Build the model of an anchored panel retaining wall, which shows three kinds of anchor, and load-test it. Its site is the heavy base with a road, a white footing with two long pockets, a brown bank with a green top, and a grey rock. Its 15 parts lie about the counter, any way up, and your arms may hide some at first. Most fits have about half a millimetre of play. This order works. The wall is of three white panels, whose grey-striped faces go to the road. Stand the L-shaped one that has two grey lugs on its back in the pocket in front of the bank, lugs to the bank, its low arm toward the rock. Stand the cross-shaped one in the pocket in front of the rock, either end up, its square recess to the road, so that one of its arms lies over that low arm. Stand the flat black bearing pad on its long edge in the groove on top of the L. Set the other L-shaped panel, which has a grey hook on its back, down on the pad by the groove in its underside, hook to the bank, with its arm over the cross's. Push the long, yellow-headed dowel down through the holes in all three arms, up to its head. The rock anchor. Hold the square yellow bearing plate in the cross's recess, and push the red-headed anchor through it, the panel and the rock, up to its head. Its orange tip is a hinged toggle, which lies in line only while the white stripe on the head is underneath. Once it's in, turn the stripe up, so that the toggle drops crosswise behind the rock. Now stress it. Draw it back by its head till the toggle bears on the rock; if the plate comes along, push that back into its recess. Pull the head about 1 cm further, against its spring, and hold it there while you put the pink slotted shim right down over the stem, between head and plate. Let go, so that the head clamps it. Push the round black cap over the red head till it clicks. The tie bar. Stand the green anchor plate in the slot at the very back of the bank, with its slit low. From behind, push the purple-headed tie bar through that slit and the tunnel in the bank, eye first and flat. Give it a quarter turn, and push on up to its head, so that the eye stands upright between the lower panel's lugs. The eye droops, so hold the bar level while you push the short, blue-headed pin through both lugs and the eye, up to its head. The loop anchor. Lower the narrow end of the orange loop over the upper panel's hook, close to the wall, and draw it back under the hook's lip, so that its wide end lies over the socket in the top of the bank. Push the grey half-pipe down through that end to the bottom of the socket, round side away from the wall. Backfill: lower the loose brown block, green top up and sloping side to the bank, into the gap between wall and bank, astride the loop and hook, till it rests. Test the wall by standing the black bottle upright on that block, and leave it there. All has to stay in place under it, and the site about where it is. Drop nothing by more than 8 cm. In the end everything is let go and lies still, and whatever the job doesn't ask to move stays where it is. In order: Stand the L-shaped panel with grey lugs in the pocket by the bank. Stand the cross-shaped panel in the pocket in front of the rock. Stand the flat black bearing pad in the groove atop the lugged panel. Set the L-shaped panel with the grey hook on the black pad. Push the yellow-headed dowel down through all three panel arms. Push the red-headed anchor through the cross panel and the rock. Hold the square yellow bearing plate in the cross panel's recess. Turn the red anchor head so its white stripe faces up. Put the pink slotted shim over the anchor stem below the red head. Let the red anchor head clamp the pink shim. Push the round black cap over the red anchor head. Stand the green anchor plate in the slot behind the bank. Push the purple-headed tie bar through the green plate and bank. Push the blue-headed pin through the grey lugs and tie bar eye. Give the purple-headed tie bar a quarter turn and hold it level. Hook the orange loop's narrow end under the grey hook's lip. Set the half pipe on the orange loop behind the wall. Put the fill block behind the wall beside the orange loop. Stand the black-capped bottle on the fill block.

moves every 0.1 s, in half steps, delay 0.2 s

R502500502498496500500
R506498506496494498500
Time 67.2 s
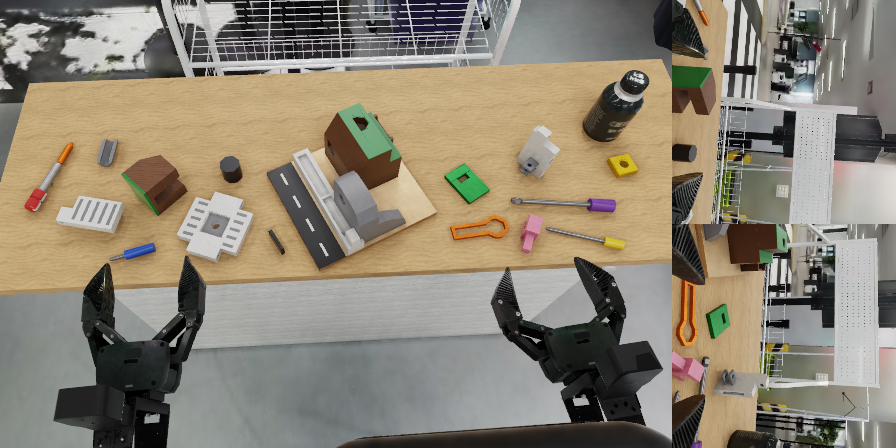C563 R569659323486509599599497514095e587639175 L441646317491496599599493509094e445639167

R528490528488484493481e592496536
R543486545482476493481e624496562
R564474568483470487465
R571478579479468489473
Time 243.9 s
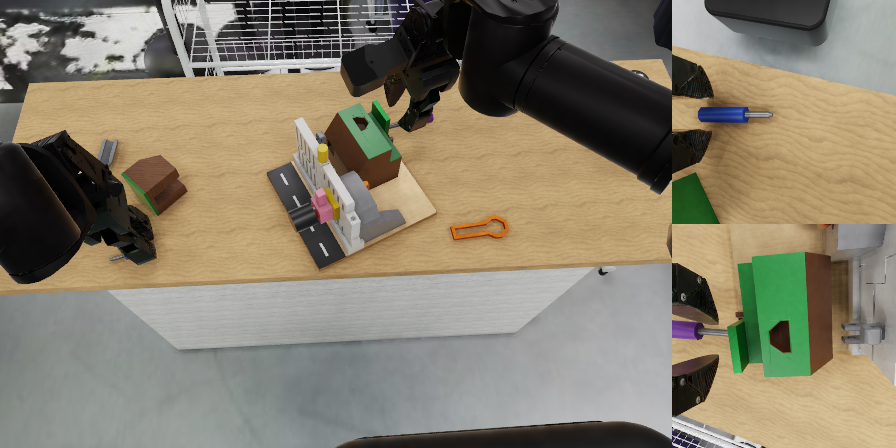C563 R525660382487596523459473587031e581587296 L430679331517598505469500595018e396585255

L500500500500500500490
L500500500500500500490
hold
hold
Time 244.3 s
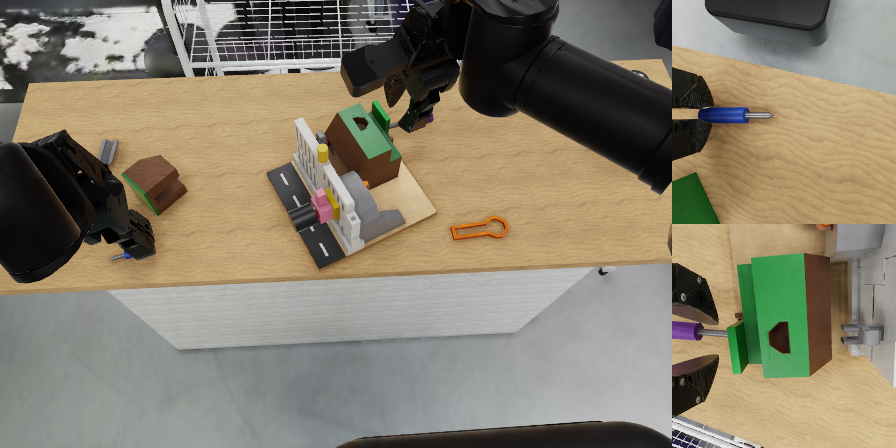C563 R525660382487596523459474587031e582587296 L430679331517598505469501595011e396585254

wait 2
R506500494504500502500 L500476500
R513500489508500505500 L502452502
R517502483516500507500 L511424523510494495490
R516504477519498511500 L519408539517488489490
R516506475523498516500 L534406562521484481490
R516504477529500518500 L547412581524480478490
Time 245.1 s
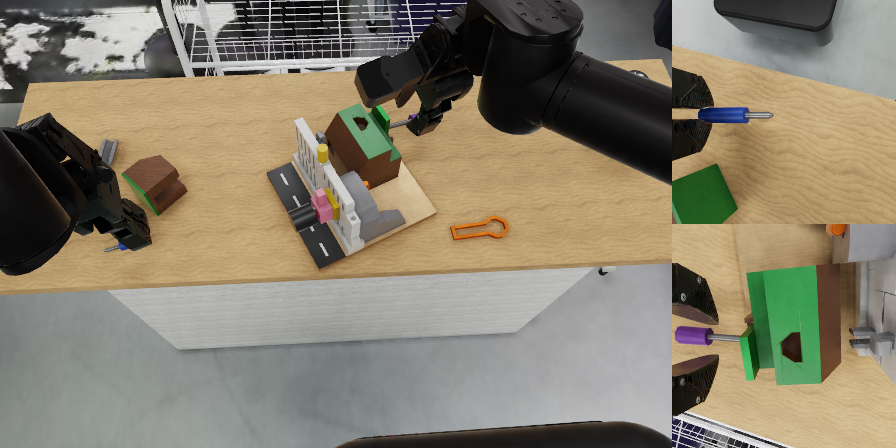C563 R529660380483593531462465585031e592588293 L431669333519598508466499594011e395583253

R512506477531500518500 L554426590524474474490
R510506477533498518500 L560438592522472469490
R507508480533498520500 L562450592518468465490
R509510483533500520500 L566456597517466461490
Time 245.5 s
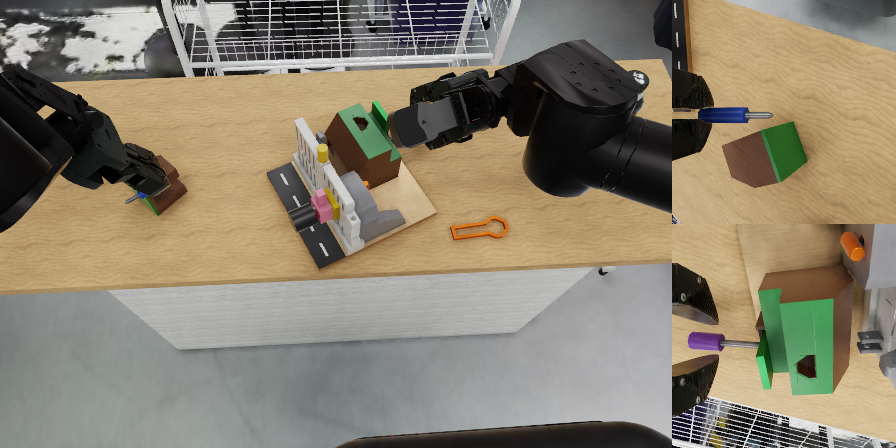C563 R533660378472581552469442575031e610593286 L442653349533590528450491586011e396581255

R507512486533502520500 L568468597511462457490
R505514488533502520500 L568476599505458452490
R505516490531500520500 L566490595496454446490
R507516492531500520500 L562502590490450443490
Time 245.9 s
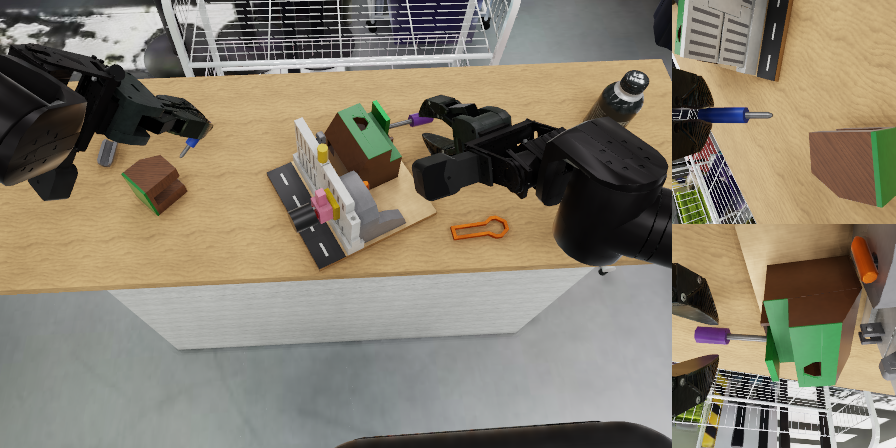C563 R535660376462560571480420557031e621600276 L457645369548574547428502570011e402587262

R506518498533502520500e508554464 L555522578480450443490
R504524500533502518500e498556470 L552534568474452440490e564568536
R504532502527502518500 L545552551466454442490e568566533
R499530508525502516500 L546562537458458439490
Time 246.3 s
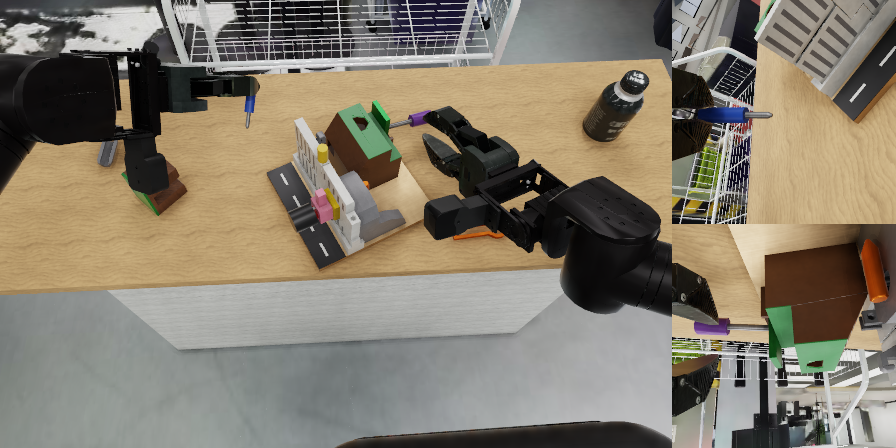C563 R536661376456533583493406534031e624609269 L472646386557558559418541539011e412597271

R497530514521502511500 L539568517456464443490
R495534514515502509500 L532574498453468447490
R499522510508502505500 L520568477461476457490
R500512502 L512554463468482468490
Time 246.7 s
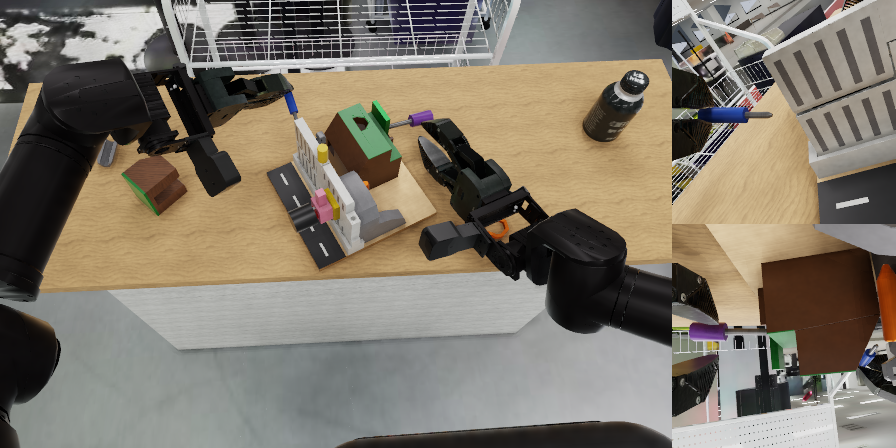C563 R535665378454513588504402517031e620618268 L482658391563550559438579500011e425609276

L504528476483490483490
L502506494496498496490
L500492504
L500492504
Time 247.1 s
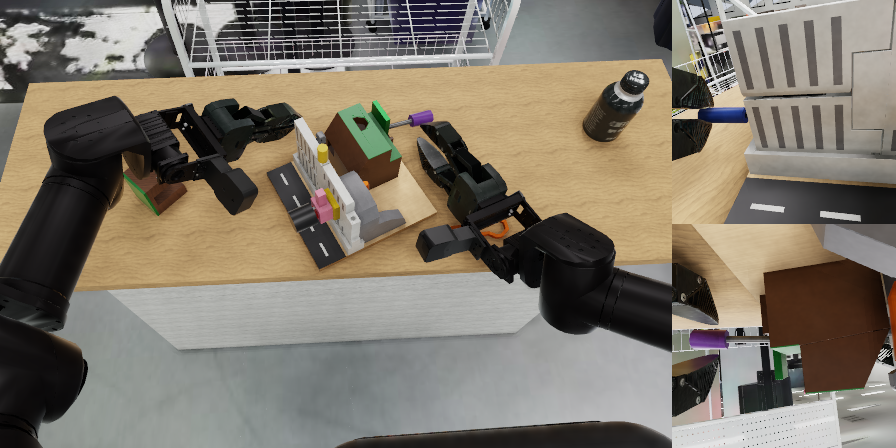C563 R536668379455511588505401515031e618620268 L485668386566549556455586478011e428616274

L500494502
L500494502
L500494502
hold
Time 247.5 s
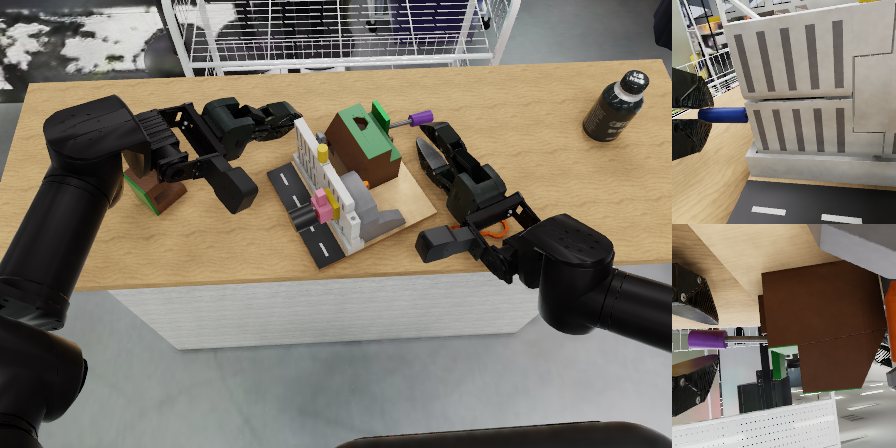C563 R535667379454511588505401515031e618620268 L485667386566549557454586478011e428616274

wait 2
R501500510502508500500
R501502518504518500500
R497504520502522500500
R499506520502520500500
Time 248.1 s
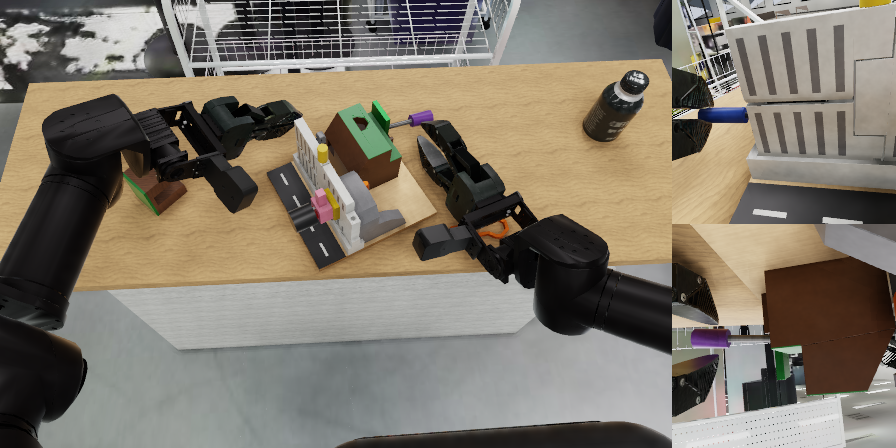C563 R536667381459510590506401513031e616621268 L485667386566549557455586478011e428616274

R499502512502512500500
R499504510
R499502514
R497500516
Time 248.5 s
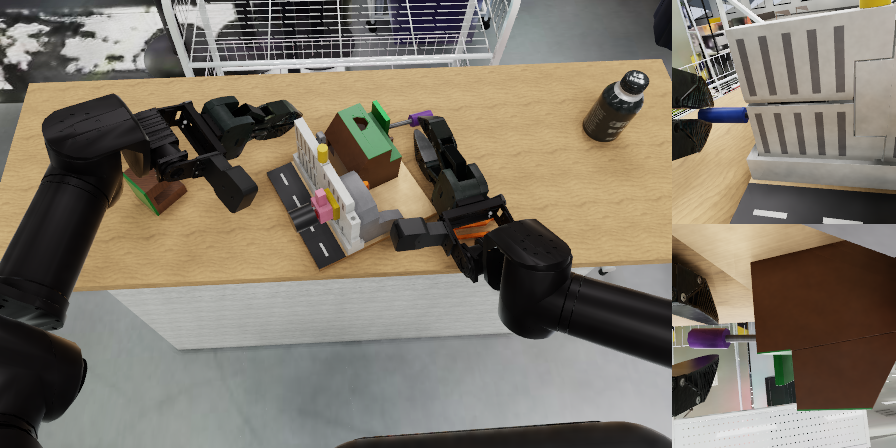C563 R535668384469508595507401511031e610625270 L485667386566549557455587478011e428616274

R497498516
R497500510
R500494506503500492492
R500488502507500484492
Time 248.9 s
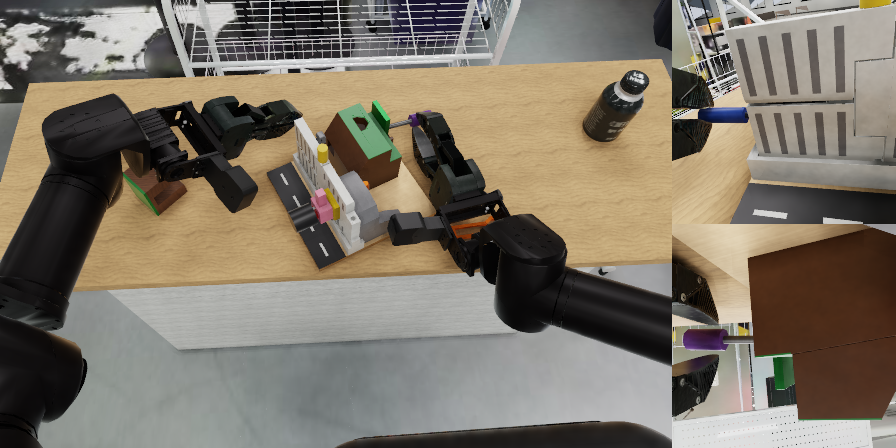C563 R535669386469508595507401511031e608625271 L485667386566549557455587478011e428616274

R496490500505498488471
R494500498500498498474
R498500500500500500482
R500500500500500500482
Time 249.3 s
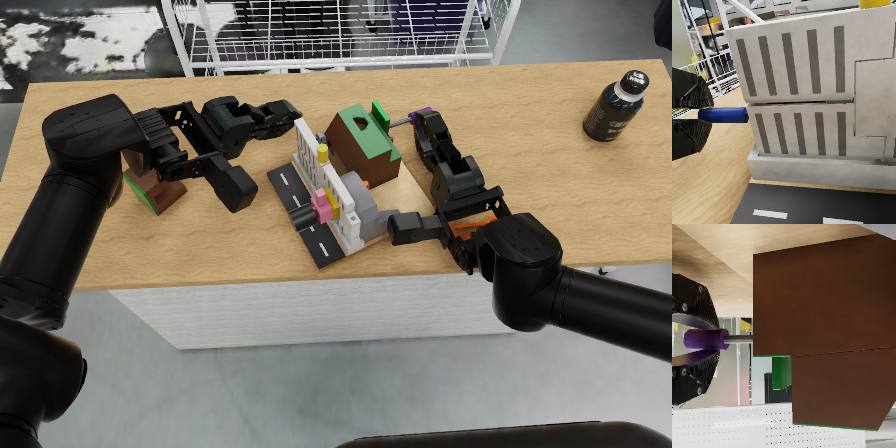C563 R535667387470507595500400508019e608624272 L485667386566549557455587478011e428616274

R500500500500500500482
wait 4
R498500500488498495490
R496500500477496490490
R492500499467496486490
R488500497463496484490
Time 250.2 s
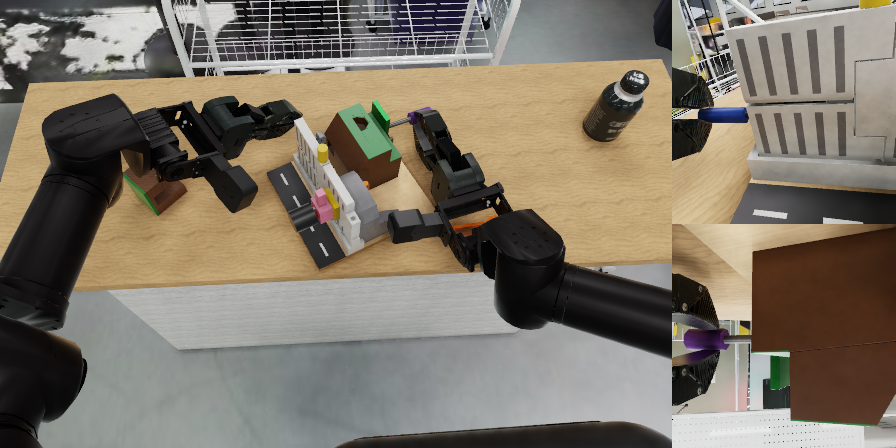C563 R534667387469514594497401513020e609622273 L485667386566549557455587478011e428616274

R486498495459494483490
R484498495457494481490
R486498497457494479490
R484498497457494481490
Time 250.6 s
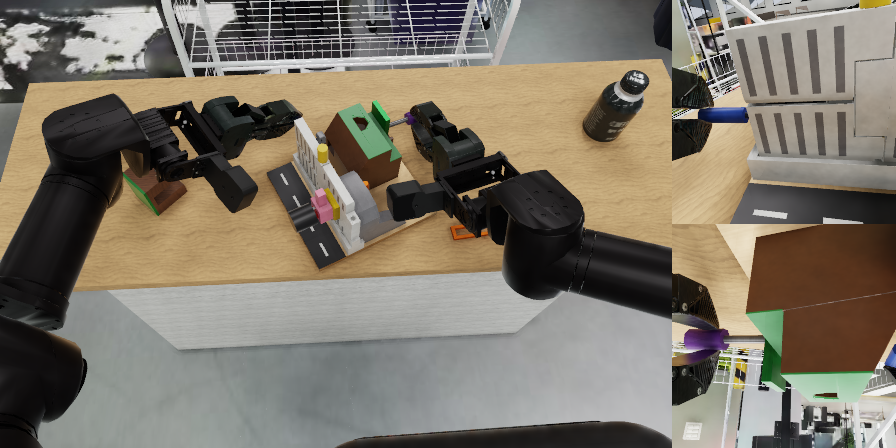C563 R533668387470543585485410541020e610612279 L485667386566549557455587478011e428616274

R488498499459494479490
R490498499459496479490
R490498501459496479490
R490498501457496479490
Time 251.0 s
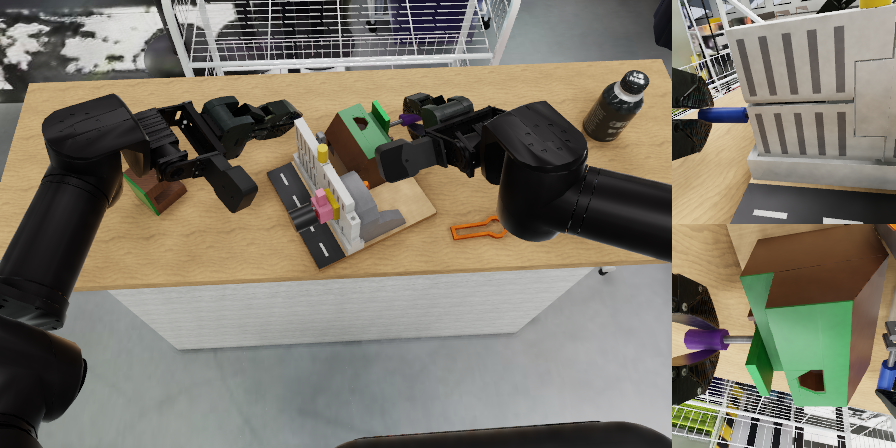C563 R531668386476572566471430566020e604600287 L485667386566549557455587478011e428616274

R490498499461496479490
R490498499465496482490e414480524
R496500502471496484490e417490517
R498500504475498486490
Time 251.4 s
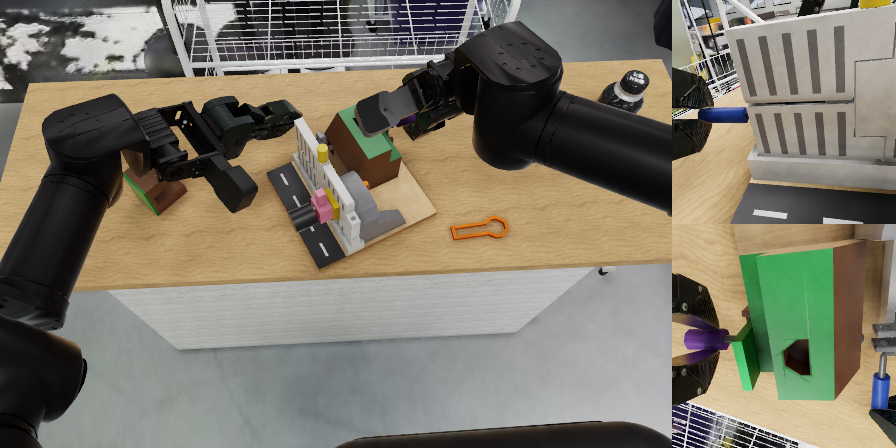C563 R528668385486590540460458581020e590592294 L485667386566549557455587478011e428616274

R498500504481500489490
R498500502485502491490
R504500502492502495490
R506500502
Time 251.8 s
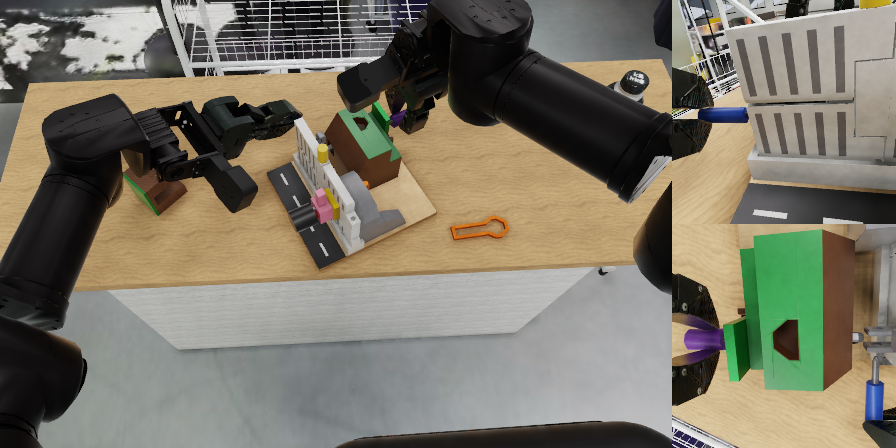C563 R527668385494597524455476586020e574590296 L485667386566549557455587478011e428616274

R506500500
hold
hold
hold
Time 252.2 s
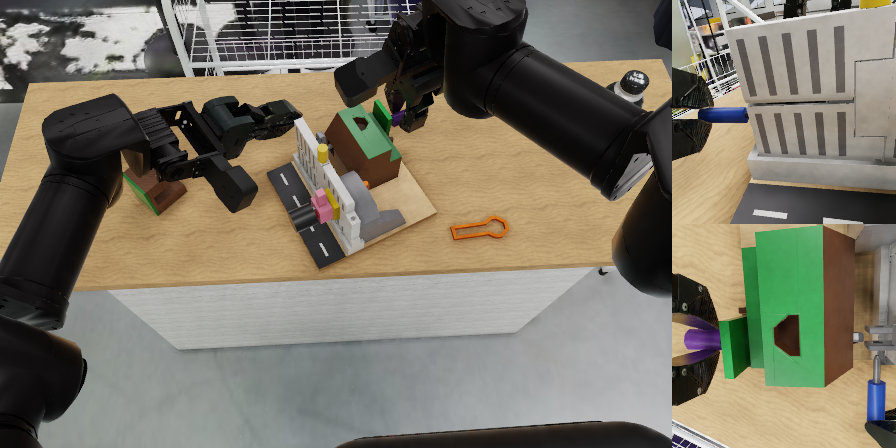C563 R527668385495597522455478587020e570590296 L485667386566549557455587478011e428616274

hold
R500502498500500500509
hold
R496502498
R494502496
R492502495
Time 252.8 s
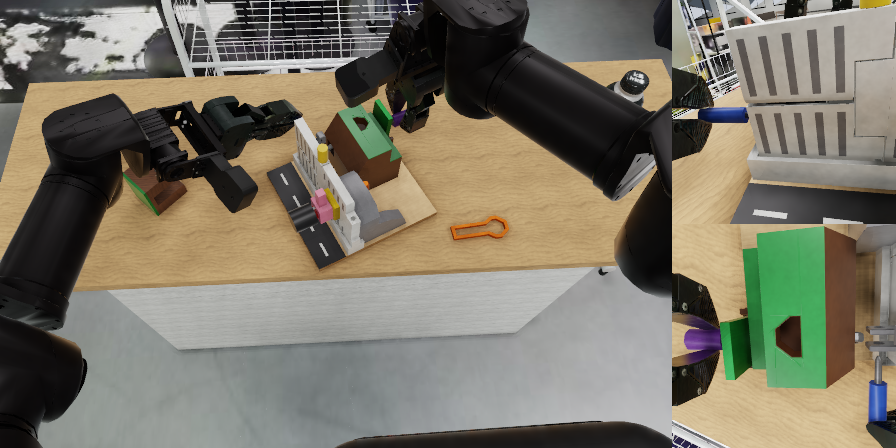C563 R527668385496597522455478587020e570590296 L485667386566549557455587478011e428616274

R492502495
R490502495
R490502495
R488502495
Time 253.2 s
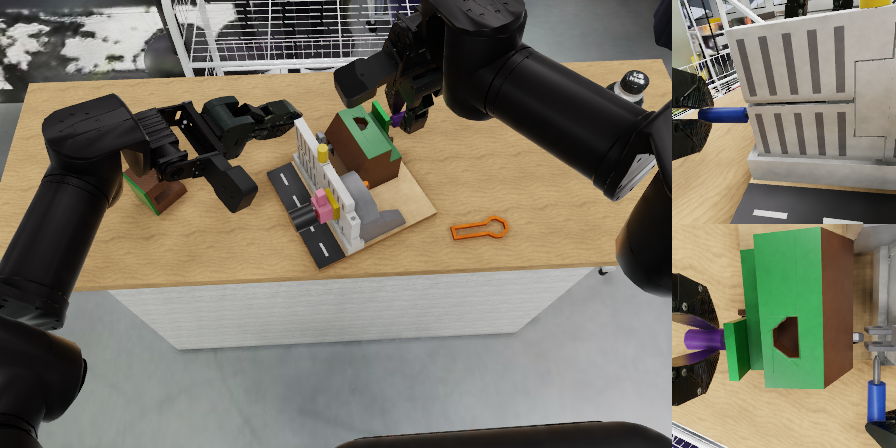C563 R527668385496597522456478587020e571590296 L485667386566549557455587478011e428616274

R488502495
R486502495
R484502493
R486502493
